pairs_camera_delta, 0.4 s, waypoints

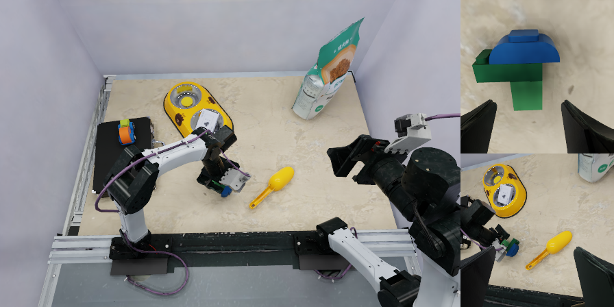R 263 -1 620, -24 -64 73, 93 6 36, 85. L -52 93 1001, 25 60 76, -55 73 -39, 68. Camera 979, -1 -46 -89

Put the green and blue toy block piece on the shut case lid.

R: position x=+0 y=+0 z=+0 rotation rx=+0.0 ry=+0.0 rz=-0.1 | L: position x=+3 y=+10 z=+20 rotation rx=+0.2 ry=-0.4 rz=-1.4
